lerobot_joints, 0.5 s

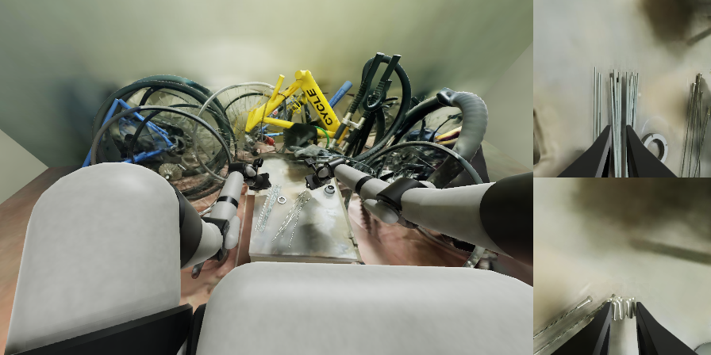R joints -34 8 -30 -45 19 40 -16, 629 -139 299, 40 22 -89, 45 -89 -2, 19. L joints -13 -1 -2 -73 14 57 -22, 609 64 314, 41 -53 -74, -21 -85 49, 11. Torso joints 218. Base. Camera 66 64 935, 69 1 -72, 3 -100 0
{"right_j1.pos": -34.2, "right_j2.pos": 7.6, "right_j3.pos": -30.0, "right_j4.pos": -45.5, "right_j5.pos": 18.6, "right_j6.pos": 39.8, "right_j7.pos": -15.6, "right_grip.pos": 21, "left_j1.pos": -12.9, "left_j2.pos": -0.9, "left_j3.pos": -2.5, "left_j4.pos": -72.8, "left_j5.pos": 13.9, "left_j6.pos": 57.3, "left_j7.pos": -21.9, "left_grip.pos": 13, "t1.pos": 218.3, "forward.pos": 0.0, "left.pos": 0.0, "turn_left.pos": 0.0}

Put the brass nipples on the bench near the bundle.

{"right_j1.pos": -32.9, "right_j2.pos": 11.1, "right_j3.pos": -34.3, "right_j4.pos": -53.5, "right_j5.pos": 25.5, "right_j6.pos": 42.6, "right_j7.pos": -10.1, "right_grip.pos": 0, "left_j1.pos": -10.6, "left_j2.pos": 1.7, "left_j3.pos": -2.8, "left_j4.pos": -79.4, "left_j5.pos": 15.1, "left_j6.pos": 60.5, "left_j7.pos": -21.0, "left_grip.pos": 59, "t1.pos": 218.3, "forward.pos": 0.1, "left.pos": 0.0, "turn_left.pos": -0.1}
